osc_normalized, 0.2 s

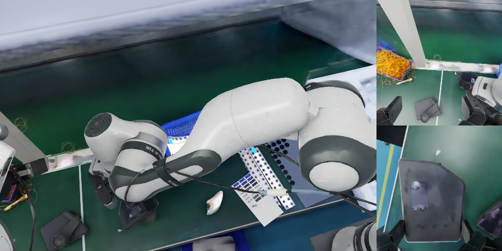R 320 191 84, -25 -12 -96, 92 29 -28, 85. L 350 414 414, 49 -1 -87, 1 -100 2, 89. Camera 37 141 1045, 44 -13 -89, -29 -96 0

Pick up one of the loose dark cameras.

[0.007, -0.026, 0.067, 0.146, 0.013, -0.181, -0.02, 0.000, 0.000, 0.000, 0.000, 0.000, 0.000, -1.00]
